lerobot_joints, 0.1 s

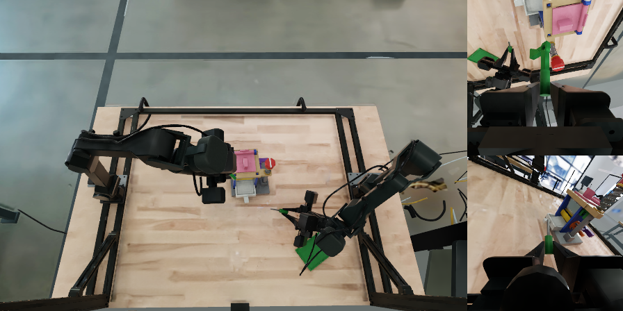R joints 43 91 24 17 58 20, -79 -159 76, 40 82 -40, 89 -23 40, 13. L joints -9 100 113 -67 -17 -1, -19 32 321, 20 -61 -77, 97 3 23, 12. Camera -302 28 1027, 42 -1 -91, 0 -100 1
{"right_j1.pos": 43.0, "right_j2.pos": 90.7, "right_j3.pos": 23.6, "right_j4.pos": 16.5, "right_j5.pos": 58.3, "right_j6.pos": 20.4, "right_grip.pos": 16, "left_j1.pos": -8.7, "left_j2.pos": 100.2, "left_j3.pos": 112.8, "left_j4.pos": -66.9, "left_j5.pos": -17.1, "left_j6.pos": -0.6, "left_grip.pos": 15}

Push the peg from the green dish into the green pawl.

{"right_j1.pos": 43.0, "right_j2.pos": 90.7, "right_j3.pos": 23.6, "right_j4.pos": 16.5, "right_j5.pos": 58.3, "right_j6.pos": 20.4, "right_grip.pos": 0, "left_j1.pos": -8.8, "left_j2.pos": 100.7, "left_j3.pos": 112.9, "left_j4.pos": -66.7, "left_j5.pos": -17.5, "left_j6.pos": -0.2, "left_grip.pos": 0}
